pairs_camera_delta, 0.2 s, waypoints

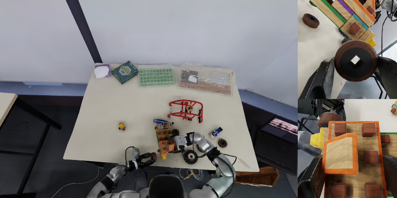R 112 264 873, -86 35 38, -16 -88 45, 63. L 19 330 872, 95 -25 21, 28 28 -92, 51. Camera 1021, 0 -48 -88

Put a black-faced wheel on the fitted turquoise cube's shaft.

R: rotation rx=-0.1 ry=+0.0 rz=+0.0 grip=-14 | L: position x=+0 y=-3 z=-2 rotation rx=-0.2 ry=-0.1 rz=-0.2 grip=-13
